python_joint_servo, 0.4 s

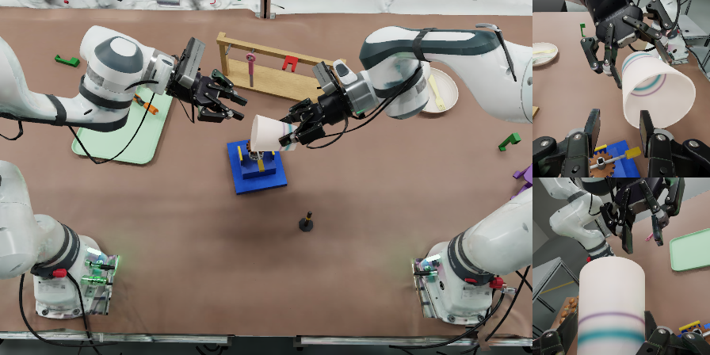R joints 33 -12 12 -145 92 124 -101, 240 -35 313, -29 87 -41, 90 10 -42, 70. L joints -65 -18 20 -146 -85 138 118, 288 63 341, -14 -88 -45, -99 14 3, 38. Camera -262 6 1100, 44 -1 -90, 1 -100 2
right.servo_j([0.568, -0.213, 0.205, -2.536, 1.601, 2.161, -1.760])
right.gripper.move(0.070)
left.servo_j([-1.141, -0.307, 0.341, -2.540, -1.481, 2.410, 2.058])
left.gripper.move(0.038)

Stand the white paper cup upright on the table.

right.gripper.move(0.030)
left.servo_j([-1.185, -0.266, 0.314, -2.527, -1.578, 2.475, 2.181])
